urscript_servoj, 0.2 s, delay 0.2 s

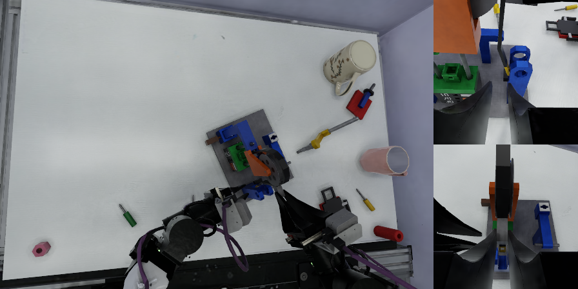R joints 61 62 40 5 36 9, 249 -57 215, 89 39 -23, 40 -92 1, 12. L joints -38 87 25 57 28 -1, 257 -1 133, 39 -92 -6, -92 -40 4, 18. Camera 297 199 700, 12 -23 -97, -2 -97 23
servoj([1.0607, 1.0738, 0.7036, 0.0803, 0.6341, 0.1599]) # right
rq_move(219) # right
servoj([-0.6702, 1.5121, 0.4328, 1.0024, 0.4937, -0.0159]) # left
rq_move(200) # left

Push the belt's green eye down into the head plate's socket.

rq_move(255) # right
servoj([-0.6686, 1.5169, 0.4303, 1.1013, 0.4943, -0.0141]) # left
